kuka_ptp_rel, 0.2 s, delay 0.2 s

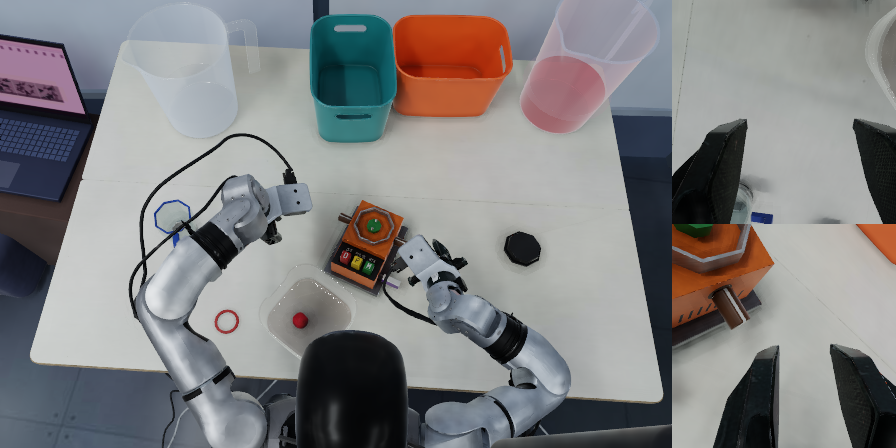R joints -49 -63 30 -35 78 69 -42, 333 -144 122, 82 8 -57, 44 -73 53, 26. L joints -114 58 -94 13 -43 51 -62, 346 138 165, 18 -14 -97, -95 -29 -13, 53. Camera -16 21 990, 41 1 -91, 5 -100 1

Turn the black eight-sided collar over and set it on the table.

R: GRIP(26.4)
L: PTP_REL {A1 0.35, A2 3.37, A3 -2.69, A4 1.76, A5 3.00, A6 -6.29, A7 -5.00}
L: GRIP(62.3)
